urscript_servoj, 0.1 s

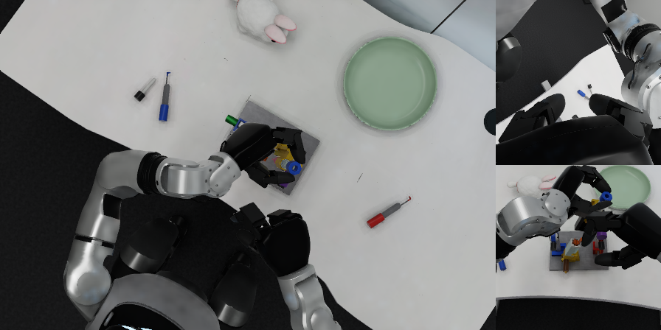R joints -53 -80 32 -45 38 18 -7, 220 -24 309, -4 77 -64, 51 56 65, 27, tips -10 56 134, -11 92 132, -47 33 64. L joints -79 31 -39 -1 -71 68 40, 347 -55 293, 1 -88 -47, 100 -3 6, 20, tips 4 67 124, 7 95 130, 44 39 55. Camera 242 -26 1392, 6 4 -100, 50 -87 0
servoj([-0.9337, -1.3919, 0.5615, -0.7853, 0.6660, 0.3159, -0.1216]) # right
rq_move(182) # right
set_thumb([-0.010, 0.056, 0.134]) # right
set_index([-0.011, 0.092, 0.132]) # right
set_middle([-0.047, 0.033, 0.064]) # right
servoj([-1.3780, 0.5331, -0.6793, -0.0102, -1.2329, 1.1934, 0.6999]) # left
rq_move(201) # left
set_thumb([0.004, 0.067, 0.124]) # left
set_index([0.007, 0.095, 0.130]) # left
set_middle([0.044, 0.039, 0.055]) # left

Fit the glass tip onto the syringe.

rq_move(165) # right
set_thumb([-0.010, 0.057, 0.134]) # right
set_index([-0.011, 0.091, 0.132]) # right
servoj([-1.3397, 0.5496, -0.6992, -0.0333, -1.2080, 1.1598, 0.6865]) # left
rq_move(255) # left
set_index([0.007, 0.096, 0.130]) # left
